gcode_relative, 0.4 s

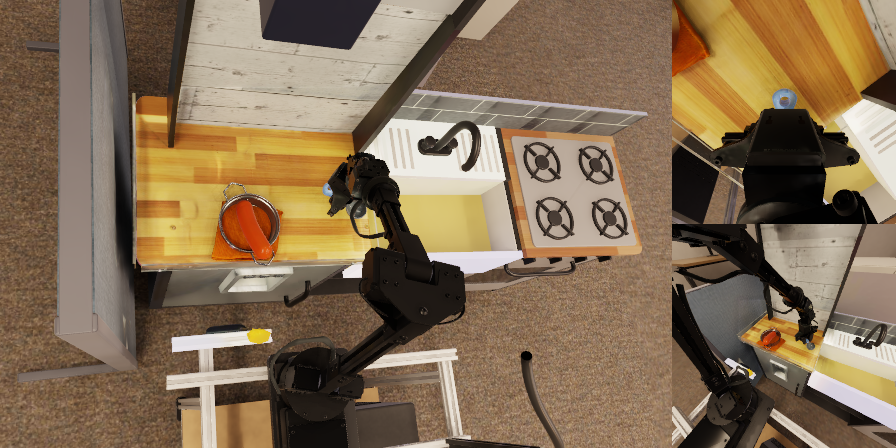R 299 -89 46, 12 -10 -99, 78 -61 15, 20. Camera 2 247 850, 27 -36 -89, -11 -93 34

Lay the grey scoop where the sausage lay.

G91 G1 X-0.5 Y0.3 Z-20.0 A-0.1 B-0.1 C0.0 S0.0
